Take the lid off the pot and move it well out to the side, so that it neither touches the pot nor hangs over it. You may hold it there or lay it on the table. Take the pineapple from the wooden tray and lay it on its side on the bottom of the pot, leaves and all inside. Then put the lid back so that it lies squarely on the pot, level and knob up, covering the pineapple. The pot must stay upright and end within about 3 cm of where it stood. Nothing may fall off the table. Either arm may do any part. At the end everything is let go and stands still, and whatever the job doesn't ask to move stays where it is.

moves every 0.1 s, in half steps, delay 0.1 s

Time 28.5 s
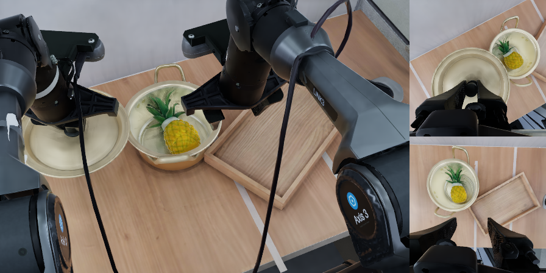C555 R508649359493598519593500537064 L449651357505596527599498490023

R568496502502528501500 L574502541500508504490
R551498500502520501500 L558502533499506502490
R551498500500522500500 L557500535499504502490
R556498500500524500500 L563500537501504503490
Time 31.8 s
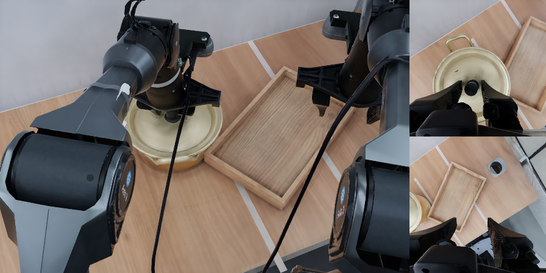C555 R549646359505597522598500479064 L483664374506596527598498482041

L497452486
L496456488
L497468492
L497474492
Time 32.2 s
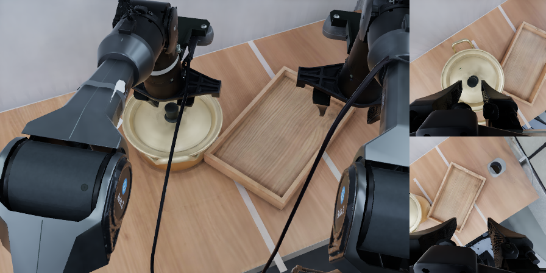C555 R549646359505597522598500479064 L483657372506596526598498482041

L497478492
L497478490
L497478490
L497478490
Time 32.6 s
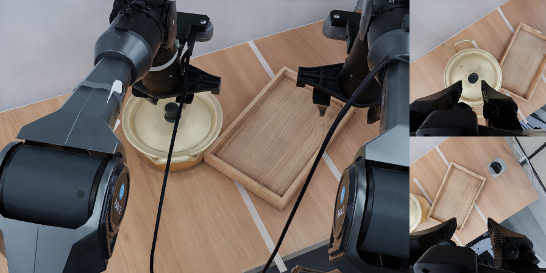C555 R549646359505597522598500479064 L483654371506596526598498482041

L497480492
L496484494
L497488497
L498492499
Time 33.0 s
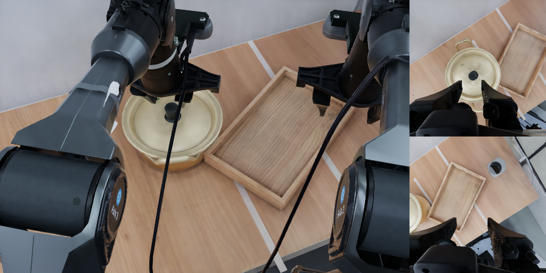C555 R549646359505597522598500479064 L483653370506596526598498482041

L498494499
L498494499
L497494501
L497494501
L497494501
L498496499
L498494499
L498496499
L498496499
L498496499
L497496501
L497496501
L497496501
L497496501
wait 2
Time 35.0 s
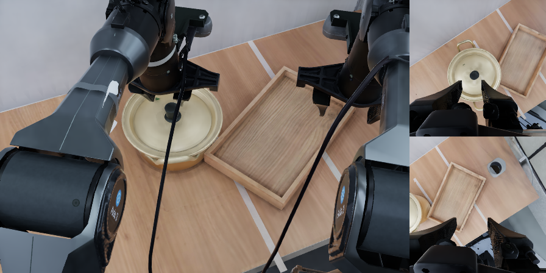C555 R549646359505597522598500479064 L482651370505596526598500482041

hold
hold
hold
hold
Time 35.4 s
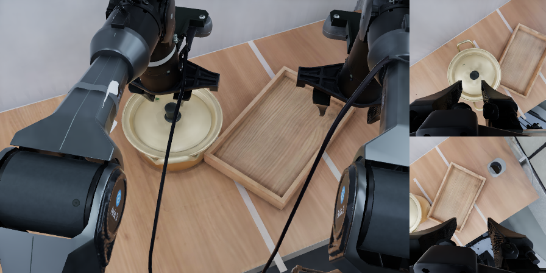C555 R549646359505597522598500479064 L482651370505596526598500482041

done
